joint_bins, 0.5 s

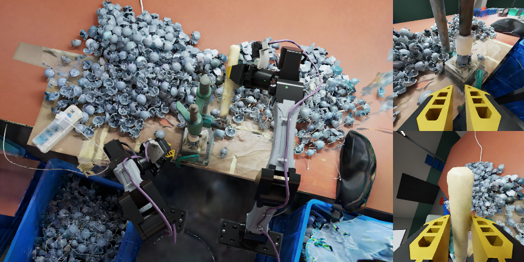R joints 4 107 107 -52 -60 9, 426 15 308, 24 89 -39, 45 -46 -77, 28. L joints 47 71 21 -38 67 87, 209 160 83, 68 -62 -38, -67 -74 1, 15. Camera -111 -4 1378, 30 7 -95, 24 -97 0

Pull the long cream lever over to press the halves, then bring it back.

131 68 64 201 134 121 59 128 128 128 128 128 128 40
